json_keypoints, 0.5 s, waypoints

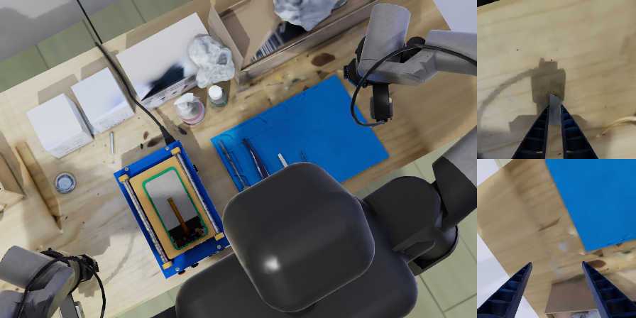R 274 -406 148, 0 -21 -98, 42 89 -19, 70. L 240 369 24, -1 1 -100, 26 97 0, 14. Camera 77 45 1381, 15 -8 -99, -49 -87 0
{"right": {"points": [274.3, -380.6, 264.9, 255.0, -445.2, 156.1, 292.6, -365.8, 139.0]}, "left": {"points": [241.0, 368.6, 144.3, 244.6, 385.5, 24.4, 236.0, 353.0, 24.2]}}

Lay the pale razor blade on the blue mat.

{"right": {"points": [274.1, -380.7, 264.8, 254.7, -445.7, 156.0, 292.5, -365.5, 138.8]}, "left": {"points": [243.3, 312.0, 281.3, 246.5, 322.3, 161.4, 241.3, 303.0, 161.3]}}
